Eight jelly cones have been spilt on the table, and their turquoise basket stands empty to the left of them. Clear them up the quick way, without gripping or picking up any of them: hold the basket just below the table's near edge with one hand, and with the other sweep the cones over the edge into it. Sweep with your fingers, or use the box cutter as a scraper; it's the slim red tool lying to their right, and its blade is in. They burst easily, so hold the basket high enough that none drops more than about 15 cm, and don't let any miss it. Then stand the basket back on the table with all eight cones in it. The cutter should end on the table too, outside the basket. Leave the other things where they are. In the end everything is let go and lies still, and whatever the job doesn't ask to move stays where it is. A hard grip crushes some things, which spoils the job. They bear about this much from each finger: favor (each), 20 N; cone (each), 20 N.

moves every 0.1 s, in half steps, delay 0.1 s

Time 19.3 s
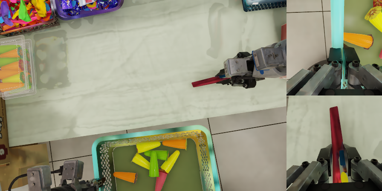C581 R527715284445583493486499599018e622613228 L447702218531595511594468512003e359578176

R504524501 L423480628506496501498
R500510500500500500524 L419496628
R500504500500500500524 L418502624
R500502502500500500520 L420504622
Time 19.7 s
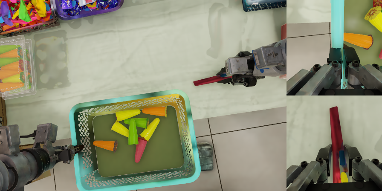C581 R528719285445583493486499599028e621615229 L434697241532594513594467512003e360574175

R500502502500500500506 L420504622
R500498500 L420504624
R500494500 L420504624
R500466500 L422504622
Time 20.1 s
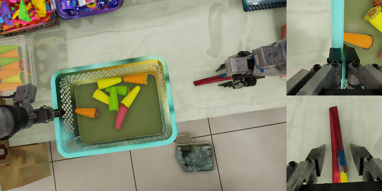C581 R527719285445583493486499599041e622614229 L420698264531594513594467512003e365569192

R500438500 L422504622
R497408506 L435520598e539498582
R497394504 L449536575e540502576
R497416506e515484482 L467542536
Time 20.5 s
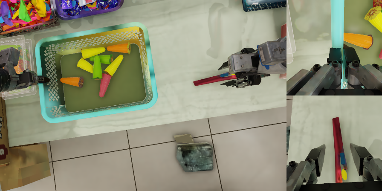C581 R528706284445583492486500599041e624611227 L409700285532594514594467512003e371568207

R495444505e508496487 L476538513
R496476499 L492520503
R500490500 L497506504e510492514
L497500504e511488510
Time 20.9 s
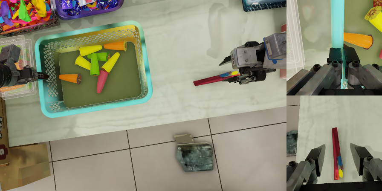C581 R527697285445583493486499599041e625608225 L406706288531594513594468513003e374570213

L494500501
L494498501
L494498501
L496500501
